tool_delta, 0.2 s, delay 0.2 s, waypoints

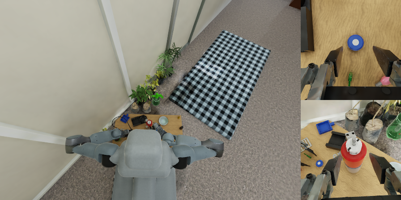R 37 1231 298, -42 70 58, 79 -2 61, 51. L -158 1441 234, 49 86 12, 25 0 -97, 53. Camera 1557, 2 91 42, 100 -2 0

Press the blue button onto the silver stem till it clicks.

R500500500500500499501 L495497508500499501499
